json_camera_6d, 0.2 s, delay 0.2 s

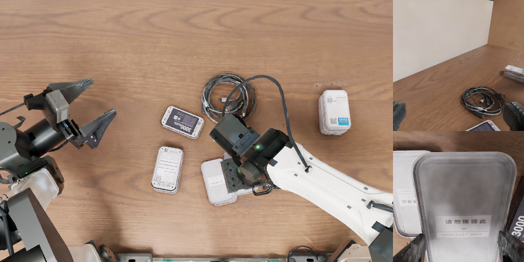R 105 102 829, -4 28 96, 97 -21 10, 59. L -195 -63 728, 79 -59 18, 61 74 -28, 75. Camera 890, -2 -33 -95
{"right": {"position": [0.105, 0.102, 0.829], "rotation": [-0.233, -0.937, 0.260, 0.972, -0.213, 0.103], "gripper": 0.059}, "left": {"position": [-0.195, -0.063, 0.728], "rotation": [-0.030, -0.336, -0.941, 0.614, 0.737, -0.282], "gripper": 0.075}}

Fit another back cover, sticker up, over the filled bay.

{"right": {"position": [0.107, 0.104, 0.826], "rotation": [-0.242, -0.936, 0.256, 0.969, -0.218, 0.118], "gripper": 0.054}, "left": {"position": [-0.195, -0.063, 0.728], "rotation": [-0.030, -0.336, -0.941, 0.614, 0.737, -0.282], "gripper": 0.076}}
